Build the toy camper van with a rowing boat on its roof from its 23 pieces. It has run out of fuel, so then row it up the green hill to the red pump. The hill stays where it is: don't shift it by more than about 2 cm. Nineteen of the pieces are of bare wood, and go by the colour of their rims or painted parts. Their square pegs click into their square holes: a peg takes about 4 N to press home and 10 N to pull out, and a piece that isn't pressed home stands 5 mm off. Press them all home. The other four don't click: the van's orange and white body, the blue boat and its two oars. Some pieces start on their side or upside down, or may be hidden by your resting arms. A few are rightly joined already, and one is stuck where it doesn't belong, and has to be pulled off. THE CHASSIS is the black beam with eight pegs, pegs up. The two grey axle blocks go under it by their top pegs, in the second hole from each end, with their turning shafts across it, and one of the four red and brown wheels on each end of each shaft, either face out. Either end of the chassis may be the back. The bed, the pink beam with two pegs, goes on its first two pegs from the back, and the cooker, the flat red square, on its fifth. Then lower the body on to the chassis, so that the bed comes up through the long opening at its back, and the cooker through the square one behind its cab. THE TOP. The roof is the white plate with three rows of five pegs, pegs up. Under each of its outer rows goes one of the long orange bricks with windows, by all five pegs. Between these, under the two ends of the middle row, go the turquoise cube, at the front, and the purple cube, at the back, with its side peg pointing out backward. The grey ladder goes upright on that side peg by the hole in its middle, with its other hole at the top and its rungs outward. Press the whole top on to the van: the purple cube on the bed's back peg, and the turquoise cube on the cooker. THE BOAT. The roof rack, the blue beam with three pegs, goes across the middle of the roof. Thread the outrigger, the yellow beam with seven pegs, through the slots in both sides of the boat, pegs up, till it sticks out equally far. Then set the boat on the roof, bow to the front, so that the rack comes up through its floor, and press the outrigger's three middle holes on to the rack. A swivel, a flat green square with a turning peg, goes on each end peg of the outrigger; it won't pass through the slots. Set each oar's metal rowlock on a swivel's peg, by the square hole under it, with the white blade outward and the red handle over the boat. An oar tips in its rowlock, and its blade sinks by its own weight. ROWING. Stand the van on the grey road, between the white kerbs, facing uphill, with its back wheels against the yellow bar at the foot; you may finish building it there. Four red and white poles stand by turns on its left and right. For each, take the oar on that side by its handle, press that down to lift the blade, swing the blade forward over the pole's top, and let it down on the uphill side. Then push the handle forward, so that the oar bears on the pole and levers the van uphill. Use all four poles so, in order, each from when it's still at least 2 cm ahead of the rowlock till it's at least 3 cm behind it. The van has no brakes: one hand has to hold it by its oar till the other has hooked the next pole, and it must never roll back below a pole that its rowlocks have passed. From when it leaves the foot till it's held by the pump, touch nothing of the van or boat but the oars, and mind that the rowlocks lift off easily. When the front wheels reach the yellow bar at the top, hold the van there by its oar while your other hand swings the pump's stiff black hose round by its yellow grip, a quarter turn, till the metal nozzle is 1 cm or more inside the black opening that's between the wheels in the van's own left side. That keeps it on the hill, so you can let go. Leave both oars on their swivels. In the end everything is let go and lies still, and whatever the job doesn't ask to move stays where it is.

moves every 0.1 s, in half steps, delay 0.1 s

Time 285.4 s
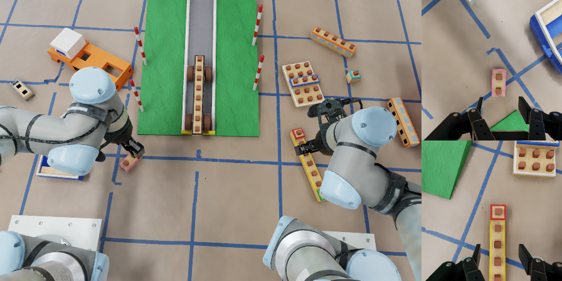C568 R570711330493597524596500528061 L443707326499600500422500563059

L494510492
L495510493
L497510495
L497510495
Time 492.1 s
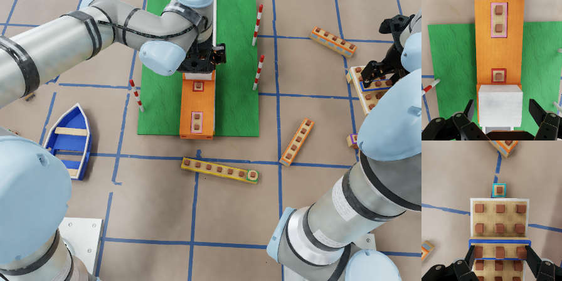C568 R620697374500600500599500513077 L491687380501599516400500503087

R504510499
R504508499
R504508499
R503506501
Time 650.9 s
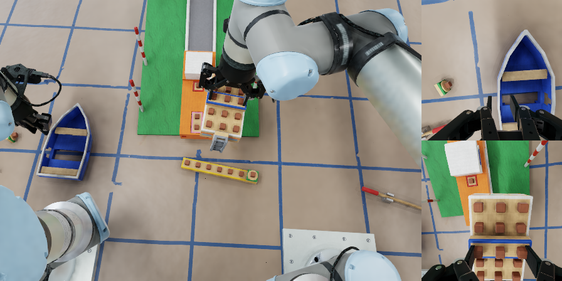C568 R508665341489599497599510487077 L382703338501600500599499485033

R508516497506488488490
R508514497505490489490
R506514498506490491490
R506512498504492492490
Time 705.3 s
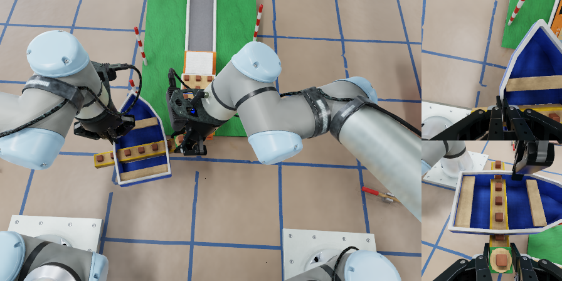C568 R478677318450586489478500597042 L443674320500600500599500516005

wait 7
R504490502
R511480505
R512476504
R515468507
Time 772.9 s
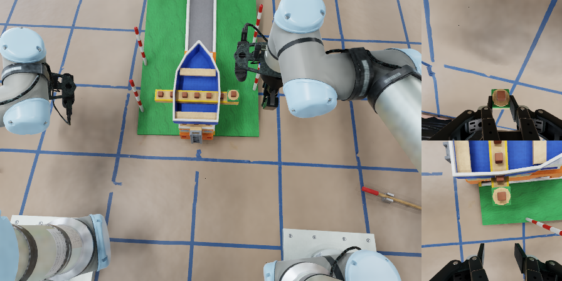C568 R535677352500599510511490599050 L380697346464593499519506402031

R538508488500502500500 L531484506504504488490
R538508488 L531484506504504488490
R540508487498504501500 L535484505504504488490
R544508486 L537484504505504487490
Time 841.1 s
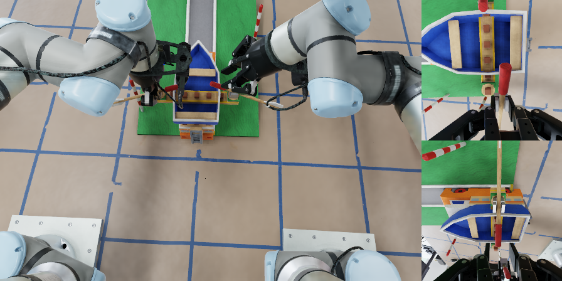C568 R507659352443581513497514401033 L466670349500599514497514401022

L500508524
L502506523
L502506520
L501506519
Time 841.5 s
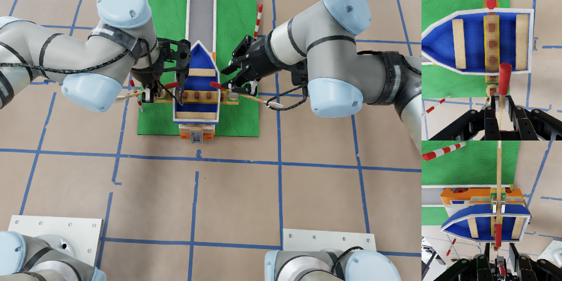C568 R507659352443581513497514401033 L466671352501599515497515401022

L503504518
L502502513
L501504512
L501504509
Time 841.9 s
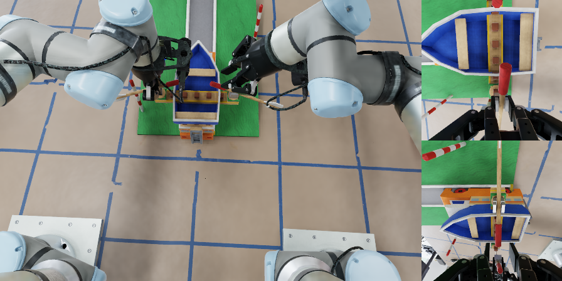C568 R507659352443581513497514401033 L466671353501599515497515401022

L500506507
L500508507
L501508504
L501510504
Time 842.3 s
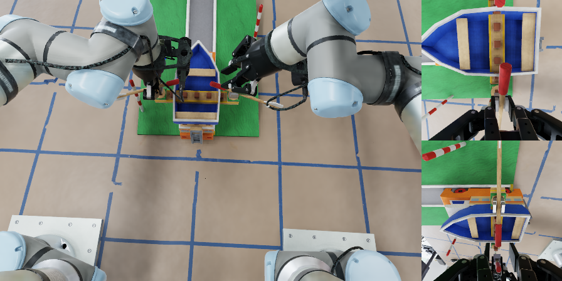C568 R507659352443581513497514401033 L466672354501599515497515401022

L501508504
L501508504
L501508504
L499508503
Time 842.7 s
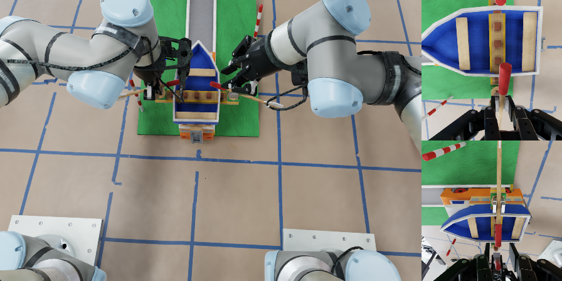C568 R507659352443581513497514401033 L466673354501599515497515401022

L499510503
L499510503
L499508503
L499506503
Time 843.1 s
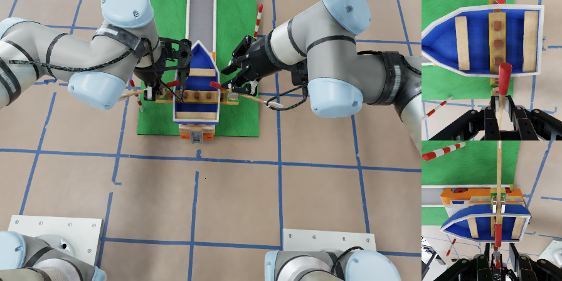C568 R507659352443581513497514401033 L466674355501599515497515401022

L499504503
L499502503
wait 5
L500502500
L501504502
L501506502
L501506502
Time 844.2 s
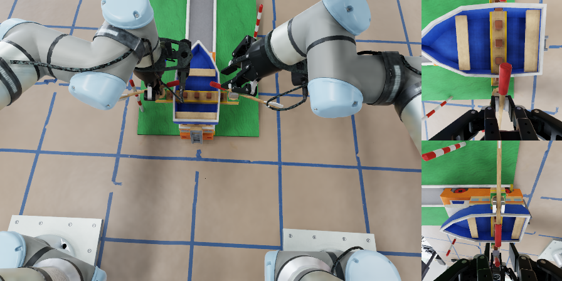C568 R507659352443581513497514401033 L466675355501599515497515401022

L500506500
L500508500
L500508500
L500508500
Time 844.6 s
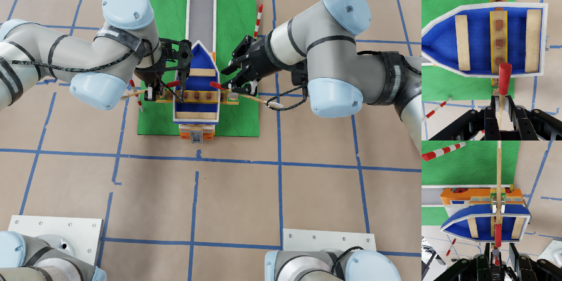C568 R507659352443581513497514401033 L466675355501599515497515401022

L500508500
L500508500
L500508500
L500506500
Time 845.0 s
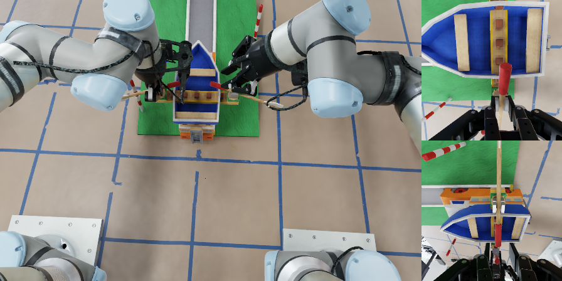C568 R507659352443581513497514401033 L466676355501599515497515401022

L500506500
L500504500
L500504500
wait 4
L501502497
L501502497
L501502497
L501502497
hold
hold
L502504499
L502506499
L502508499
L502510499
L502512499
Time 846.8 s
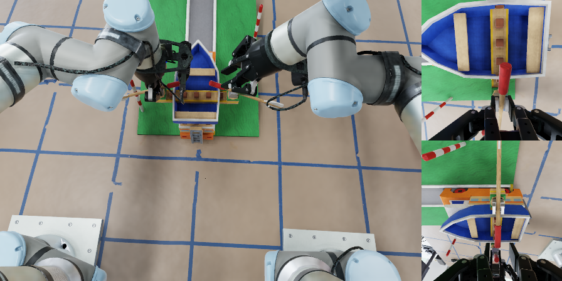C568 R507659352443581513497514401033 L466677356501599515497515401022

L502512499
L502510499
L501508497
L502506496
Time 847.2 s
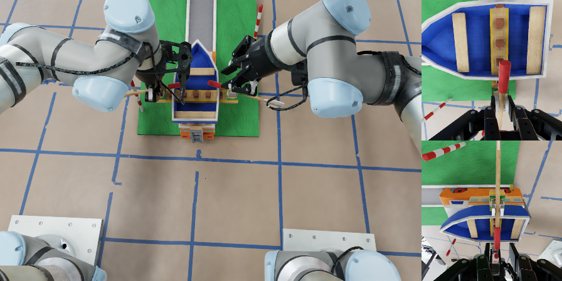C568 R507659352443581513497514401033 L466678356501599515497515401023

L502506496
L502504496
L502504496
L502504496
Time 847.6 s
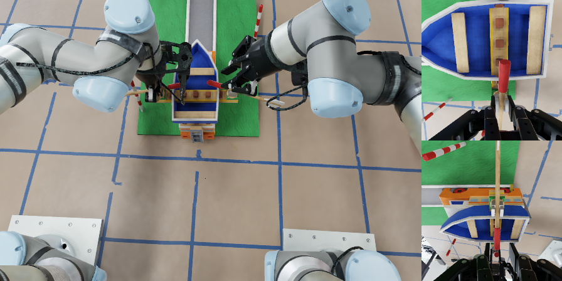C568 R507659352443581513497514401033 L466678356501599515497515401023

L502504496
L502504496
L502504496
L502504496
L502504496
L502504496
L502504496500500500521
L502504496500500500521
L502504496500500500521
L502502496500500500521
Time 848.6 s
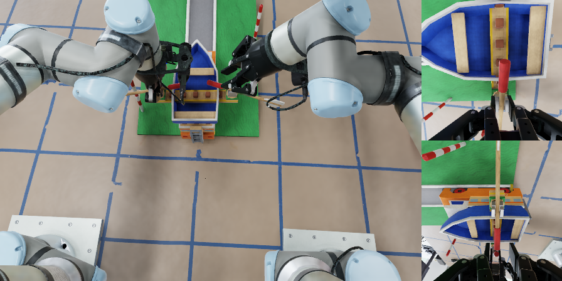C568 R507659352443581513497514401033 L466678356501599515497516401023

L502502496500500500521
L500500500500500500506
hold
hold
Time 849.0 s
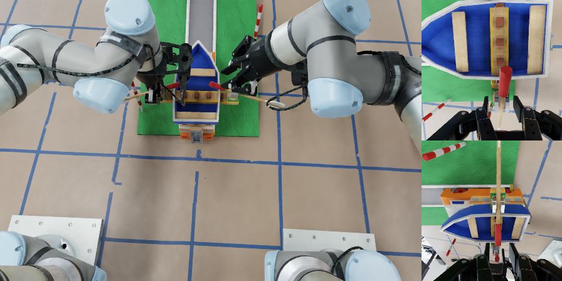C568 R507659352443581513497514401033 L466678356501599515497515401043

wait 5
L501488497
L499476496
L499474496
L501466494
L501460494
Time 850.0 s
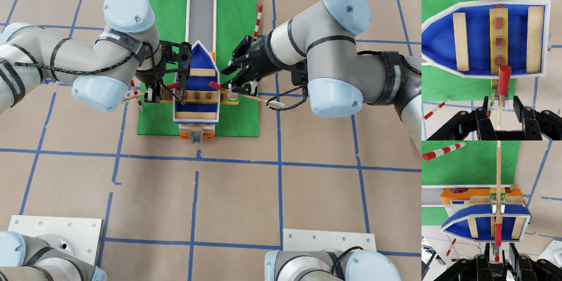C568 R507659352443581513497514401033 L466677355501599515497515401044

L502456492
L503458493
L502458492
L500456493
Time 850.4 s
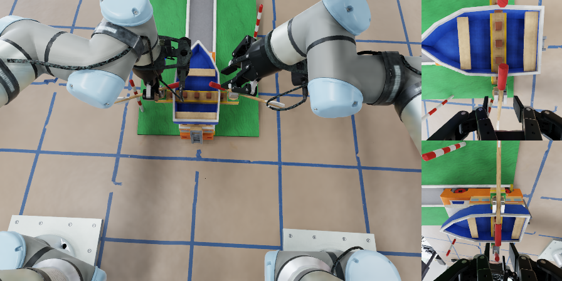C568 R507659352443581513497514401033 L466672355501599515497515401044

L501466494
L502476496
L501484497
L502492499
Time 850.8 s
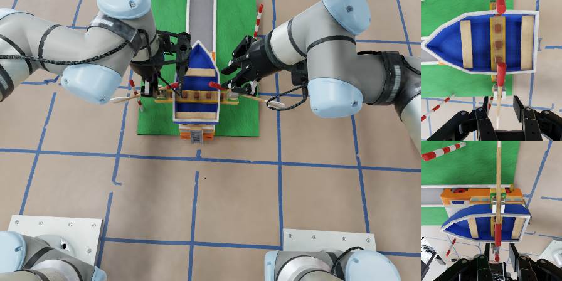C568 R507659352443581513497514401033 L466668354501599515497515401044

L502494499
L502496499
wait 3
L502496499501506502500
L502494499499512503500
L502492499499526506500
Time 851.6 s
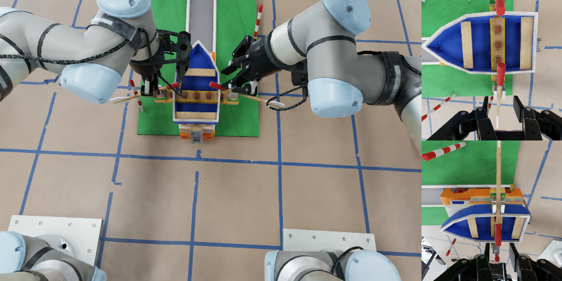C568 R507659352443581513497514401033 L466667354501599515496515401044

L502492499498536508500
L502492499497548509500
L502494499496556512500
L502494499497562514500
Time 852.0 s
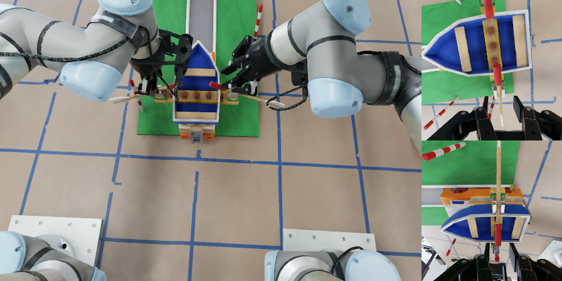C568 R507659352443581513497514401033 L466666354500599515483515403044

L502494499497564514500
L502494499499566516490
L502494499500566514490
L502496499501568516490
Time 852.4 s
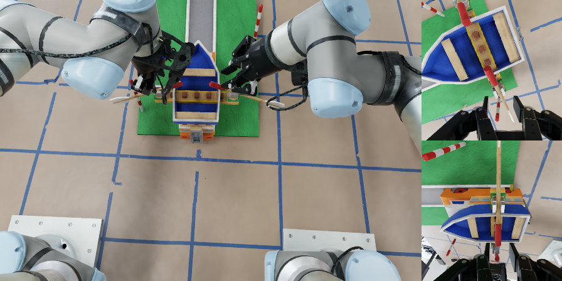C568 R507659352443581513497514401033 L467665354498599514457512410044

L503496501501568516490
L503496501503568515494
L504494502505568514500
L504494502505568514500
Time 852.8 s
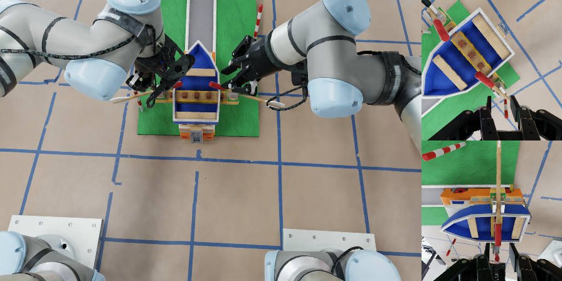C568 R507659352443581513497514401033 L467664353496599516433509426034

L504496499506568513500
L504496499506568513500
L504496499509568513500
L504496499509566513500
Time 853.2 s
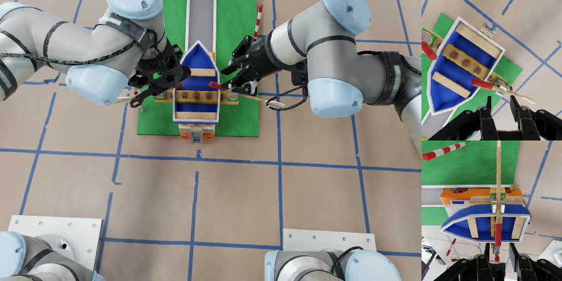C568 R507659352443581513497514401033 L467663354496598519415507448034

L503494501511566512500
L503494501510566510500
L503494501510568510500
L504496499511568509500
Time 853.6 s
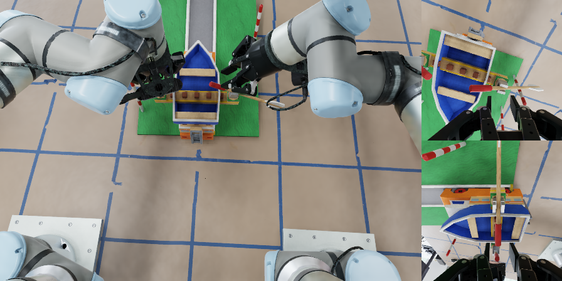C568 R507659352443581513497514401033 L468662354497597525404504474034

L504496499513568508500
L504496499513568508500
L504496499515568507500
L504496499513566505500
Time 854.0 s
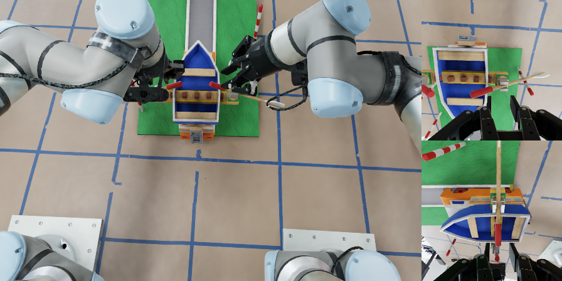C568 R507659352443581513497514401033 L469662353501596530400501502034

L504496499513566505500
L504496499514566503500
L504496499514568503500
L504496499516568501500
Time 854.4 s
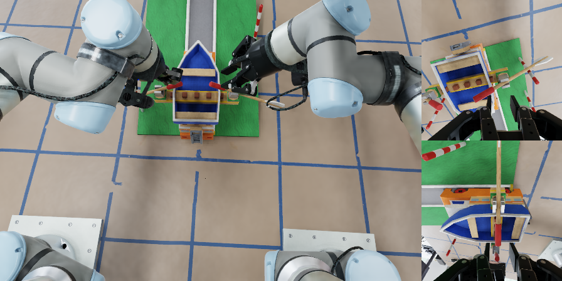C568 R507659352443581513497514401033 L469661353508594534404498529034

L506496501516568501500
L506496501516568499500
L506496501516566499500
L504494499515566497500
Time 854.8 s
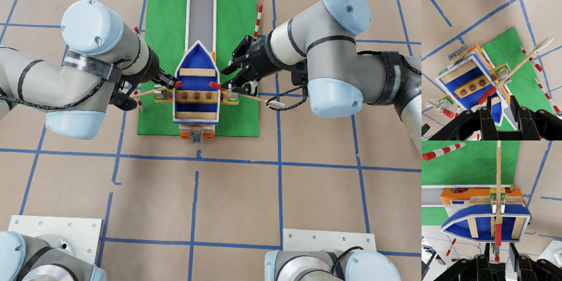C568 R507659352443581513497514401033 L470660353518592536417495555034

L504494499514566495500
L506494498514568495500
L506496498513568494500
L507496500513568494500
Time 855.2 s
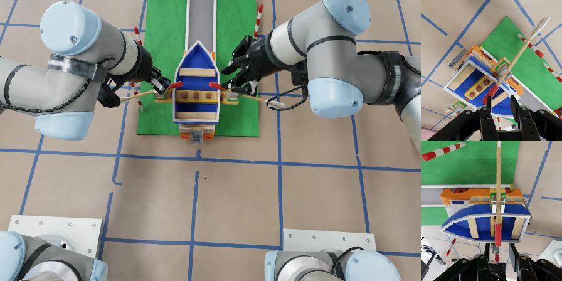C568 R507659352443581513497514401033 L471659353529589534435492575034

L506496498513568494500
L508496497511566492500
L508496497510566490500
L508498497510566490500
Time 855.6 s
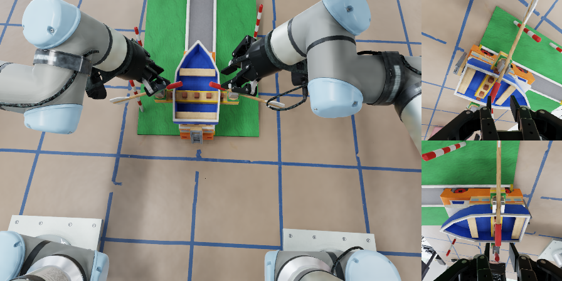C568 R507659352443581513497514401033 L472659353541587529458490590034

L508498497511566488500
L507498500509564489500
L507498500509560489500
L506500501506548491500
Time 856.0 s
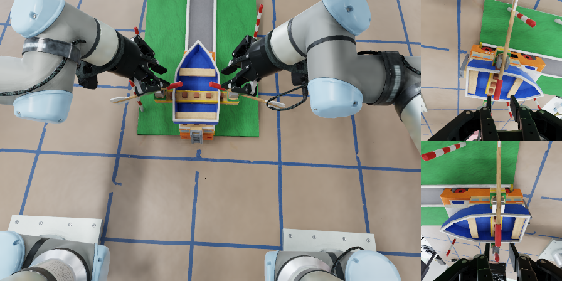C568 R507659352443581513497514401033 L473658352551584519484487598034

L506502501504538492500
L504502502503524493500
L503502501501516497500
L501502502501508497500
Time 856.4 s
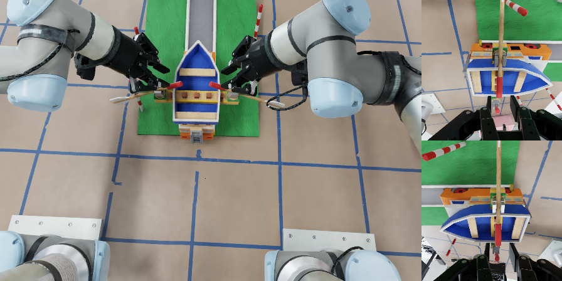C568 R507659352443581513497514401033 L474658352557582512501485599034

hold
hold
hold
hold
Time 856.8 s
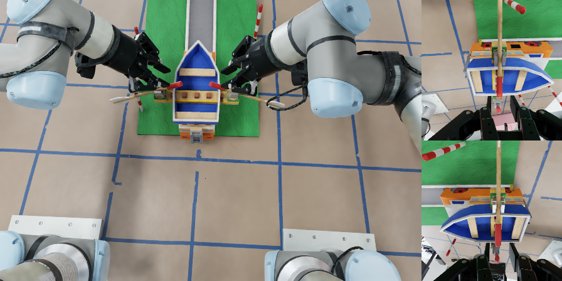C568 R507659352443581513497514401033 L474658352557581511503485599034

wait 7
R494506499 L504508499
R488514501500498500500 L510514500500502500500
R485518503 L513520501500504500500
R487520502 L513518501
R487520502 L514520500
